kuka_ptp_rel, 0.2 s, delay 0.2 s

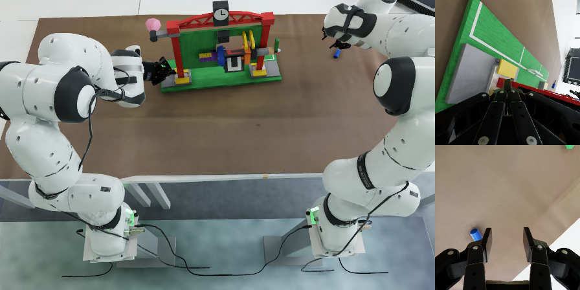R joints -22 10 17 -121 15 150 -151, 649 -442 124, 34 15 -93, 66 67 34, 42. L joints -8 8 -10 -136 -103 147 45, 555 193 67, 43 -66 -61, 33 -51 79, 0. Camera -249 16 1089, 42 0 -91, -2 -100 -1

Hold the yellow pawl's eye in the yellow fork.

R: PTP_REL {A1 6.72, A2 3.00, A3 -8.63, A4 0.97, A5 -17.33, A6 2.96, A7 11.49}
R: GRIP(42.8)
L: PTP_REL {A1 0.06, A2 0.02, A3 0.01, A4 -0.03, A5 -0.10, A6 -0.28, A7 0.11}
